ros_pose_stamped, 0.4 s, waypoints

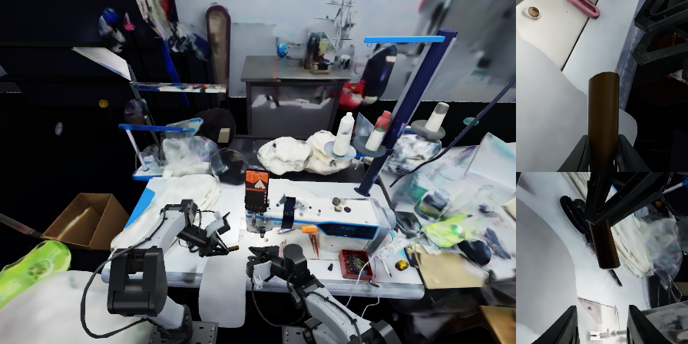R 222 3 126, 48 83 -30, 59 -5 81, 32. L 233 100 125, -5 -73 -68, -84 -33 42, 17. Camera -120 -37 882, 70 4 -71, 5 -100 0
right_pose: {position: {x: 0.2218, y: 0.0032, z: 0.1260}, orientation: {x: -0.419, y: -0.688, z: -0.592, w: 0.012}}
right_gripper: {position: 0.0325}
left_pose: {position: {x: 0.2328, y: 0.0999, z: 0.1249}, orientation: {x: 0.797, y: -0.452, z: 0.172, w: 0.363}}
left_gripper: {position: 0.0174}

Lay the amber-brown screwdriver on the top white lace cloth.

right_pose: {position: {x: 0.2416, y: -0.0436, z: 0.1024}, orientation: {x: -0.709, y: -0.406, z: -0.568, w: 0.097}}
right_gripper: {position: 0.0322}
left_pose: {position: {x: 0.2855, y: 0.1994, z: 0.1248}, orientation: {x: 0.820, y: -0.436, z: 0.223, w: 0.296}}
left_gripper: {position: 0.0121}
